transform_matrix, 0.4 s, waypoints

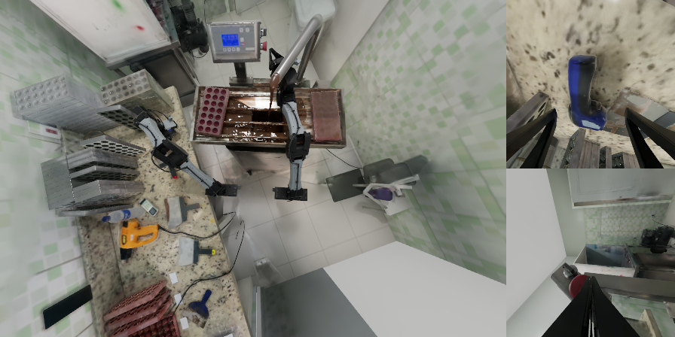R 683 -41 348, 88 43 20, 18 10 -98, 2. L 344 621 72, 2 25 -97, -72 -67 -19, 92. Camera 42 -7 957, 12 4 -99, 6 -100 -3
right matrix: 0.443 0.175 0.879 0.683 -0.896 0.104 0.431 -0.041 -0.016 -0.979 0.203 0.348; gripper: 0.002
left matrix: 0.695 -0.719 0.018 0.344 -0.699 -0.669 0.251 0.621 -0.168 -0.187 -0.968 0.072; gripper: 0.092

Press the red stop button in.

right matrix: 0.443 0.193 0.875 0.675 -0.896 0.105 0.431 -0.028 -0.009 -0.976 0.219 0.359; gripper: 0.000
left matrix: 0.719 -0.695 0.024 0.349 -0.674 -0.688 0.267 0.632 -0.169 -0.208 -0.963 0.048
